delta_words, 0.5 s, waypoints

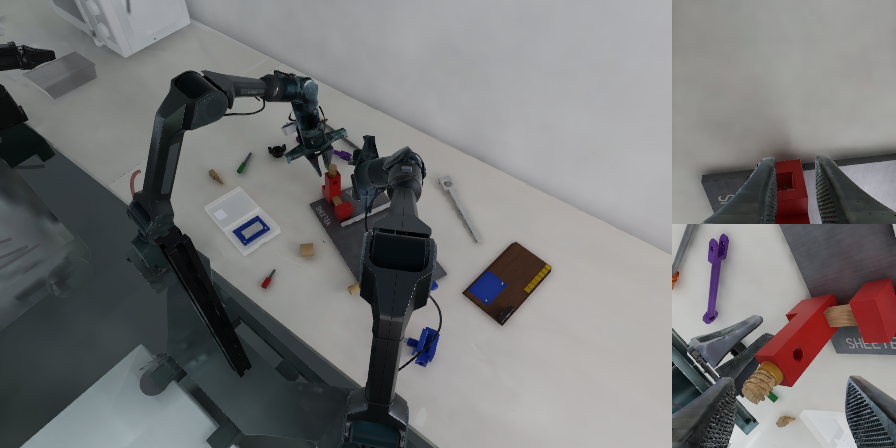R 40 759 676, -38 74 56, -5 58 -81, 59. L -36 847 788, 21 95 -21, 88 -9 47, 22. Camera 907, 0 81 58, 100 0 0

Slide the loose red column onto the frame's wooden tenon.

R right 0 open 1 L right 2 down 23 near 14 tipnear 5 ccw 1 tipleft 3 close 1
